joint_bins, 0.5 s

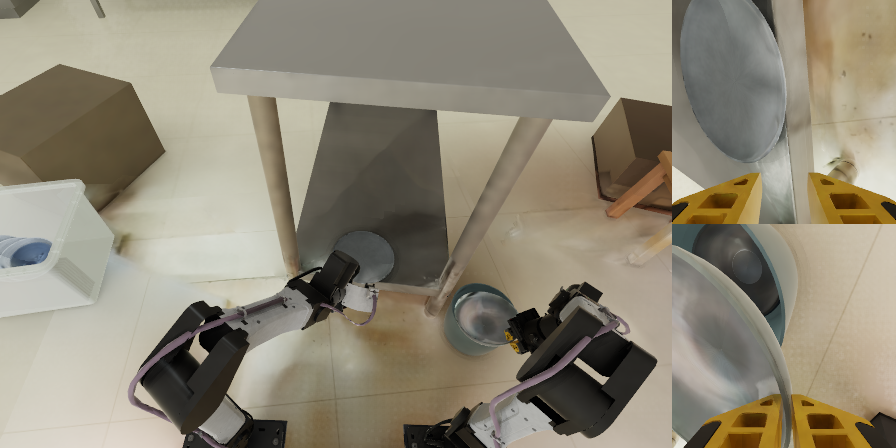R joints -45 97 54 -45 -11 24, 223 -405 216, 17 12 -98, -91 -36 -20, 3. L joints -37 92 49 -8 -9 71, 333 10 268, 59 -25 -77, -75 17 -64, 22. Camera -75 19 1036, 62 2 -79, 3 -100 0

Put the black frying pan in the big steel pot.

129 131 129 133 128 132 0 127 130 129 130 128 131 59
